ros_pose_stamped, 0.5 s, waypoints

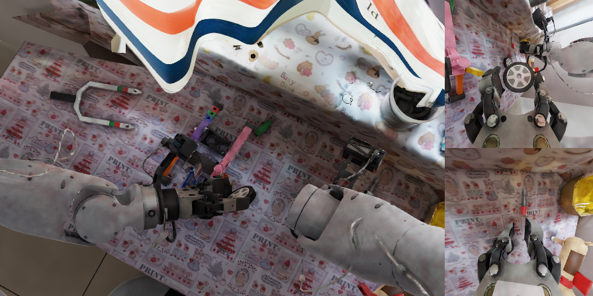R 431 -126 64, 42 -27 -87, -7 -96 27, 21. L 314 82 152, 56 -76 -31, -14 -46 88, 65. Camera 202 52 1030, 20 11 -97, 46 -89 0
right_pose: {position: {x: 0.4308, y: -0.1262, z: 0.0643}, orientation: {x: 0.966, y: -0.006, z: 0.218, w: 0.140}}
right_gripper: {position: 0.0206}
left_pose: {position: {x: 0.3141, y: 0.0816, z: 0.1521}, orientation: {x: 0.804, y: 0.096, z: 0.290, w: 0.511}}
left_gripper: {position: 0.0646}

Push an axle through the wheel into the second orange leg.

right_pose: {position: {x: 0.4255, y: -0.1408, z: 0.0518}, orientation: {x: 0.967, y: -0.034, z: 0.209, w: 0.138}}
right_gripper: {position: 0.0210}
left_pose: {position: {x: 0.3142, y: 0.0854, z: 0.1549}, orientation: {x: 0.800, y: 0.126, z: 0.278, w: 0.517}}
left_gripper: {position: 0.0238}
